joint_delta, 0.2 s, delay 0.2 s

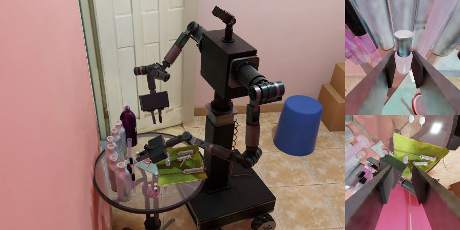R joints -48 97 54 -86 41 101 138, 418 51 202, 1 47 -89, -100 -7 -5, 28. L joints -89 -81 145 -97 51 49 -64, 558 154 65, 89 -19 -43, -22 -98 -2, 22. Camera 864 1539 1303, -28 -78 -56, -94 34 0

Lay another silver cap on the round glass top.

R510492485507517491510499 L406732595367188368709489
